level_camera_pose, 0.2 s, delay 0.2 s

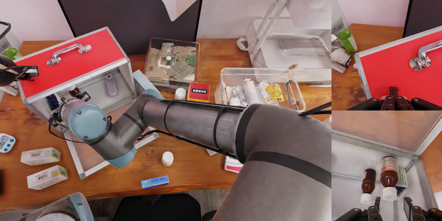R -326 603 315, -55 68 48, -66 0 -75, 42. L -395 492 352, -8 87 48, 99 1 16, 0. Camera 753, 2 89 45, 100 -2 0
R419651329445568548434500425042 L401623338492587548599501516000

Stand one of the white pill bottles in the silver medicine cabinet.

R421648327445568548434500425041 L401624337492588547599501516000
